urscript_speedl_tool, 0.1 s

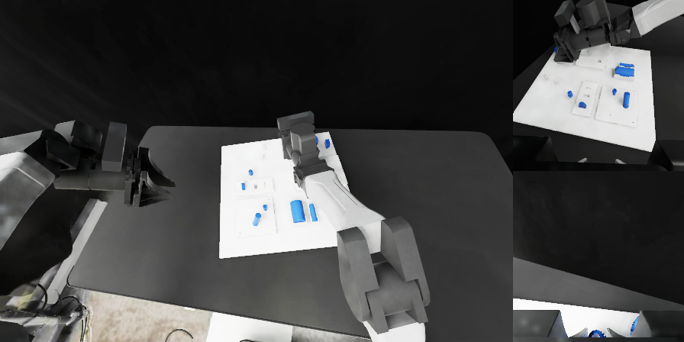R 40 566 474, -18 33 93, 98 0 20, 19. L -252 421 237, 81 56 19, 25 -2 -97, 31. Camera 598, -10 83 55, 99 12 0

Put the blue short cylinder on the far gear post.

speedl(in_tool([0.000, -0.004, 0.001, 0.00, 0.00, 0.00]), a=5) # right
rq_move(255) # right
speedl(in_tool([0.000, 0.000, 0.000, 0.00, 0.00, 0.00]), a=5) # left
rq_move(145) # left
